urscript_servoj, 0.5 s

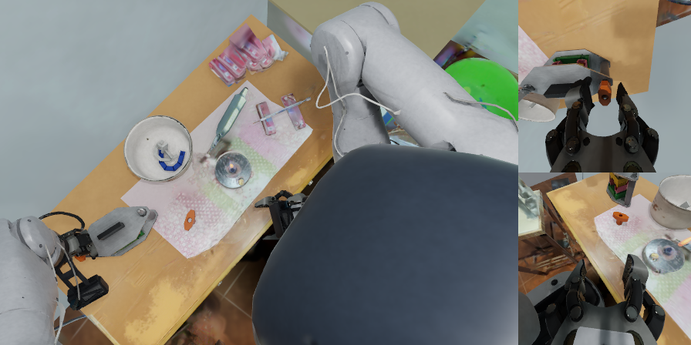R joints 1 -72 -76 -125 29 44 -71, 236 -38 162, 58 69 -44, 76 -64 0, 68. L joints -26 -80 74 -63 122 9 45, 514 249 194, 0 0 -100, 39 92 0, 40. Camera 198 25 1087, 12 -16 -98, -80 -59 0
servoj([0.0189, -1.2617, -1.3281, -2.1843, 0.5095, 0.7631, -1.2439]) # right
rq_move(111) # right
servoj([-0.4498, -1.3959, 1.2888, -1.1041, 2.1314, 0.1525, 0.7912]) # left
rq_move(171) # left

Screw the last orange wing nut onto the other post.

servoj([0.0184, -1.2594, -1.3270, -2.1843, 0.5062, 0.7642, -1.2413]) # right
servoj([-0.5046, -1.3856, 1.2865, -1.1421, 2.1274, 0.1518, 0.8144]) # left
